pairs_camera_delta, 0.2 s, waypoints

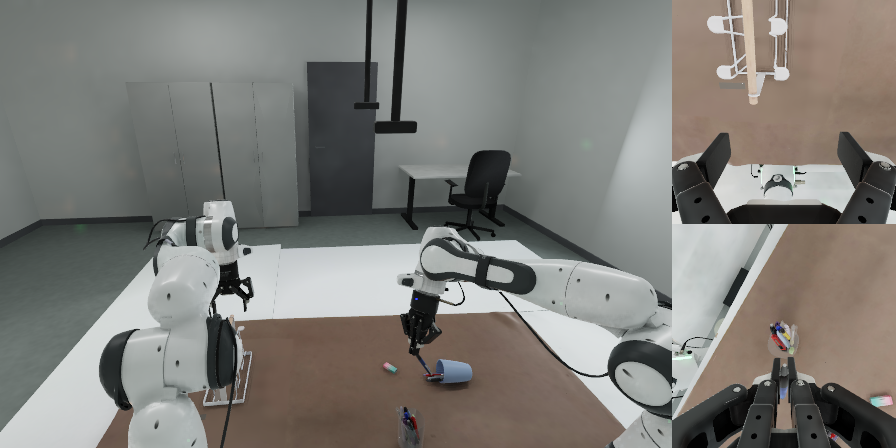R 217 348 967, -20 98 4, -57 -15 81, 9. L -324 271 1072, 5 97 22, 99 -7 11, 88. Camera 976, 0 -93 -36

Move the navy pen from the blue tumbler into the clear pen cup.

R: position x=-1 y=+7 z=-24 rotation rx=-1.8 ry=-5.4 rz=+8.7 grip=-9 | L: grip=+1
